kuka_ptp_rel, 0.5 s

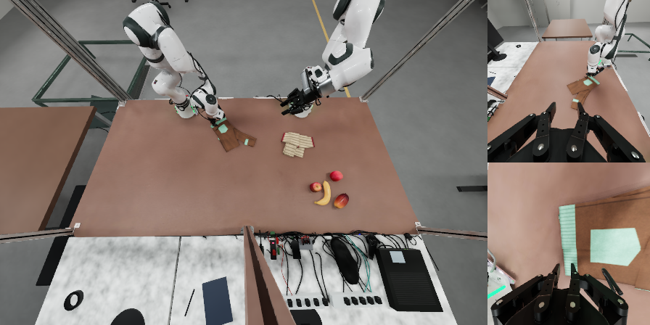R joints 62 0 -3 -165 5 150 -68, 132 -281 22, -17 -18 -97, 81 53 -24, 27. L joints -25 -33 1 -136 -45 117 82, 357 204 456, 0 -71 -71, -100 -1 0, 51. Camera 877 -12 1040, -35 1 -94, 1 100 0

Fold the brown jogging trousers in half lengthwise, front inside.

R: PTP_REL {A1 -0.39, A2 -1.01, A3 -0.38, A4 -0.08, A5 0.93, A6 -0.80, A7 -2.05}
R: GRIP(24.0)
L: PTP_REL {A1 0.04, A2 0.00, A3 0.00, A4 -0.02, A5 0.06, A6 0.00, A7 0.00}
L: GRIP(50.2)
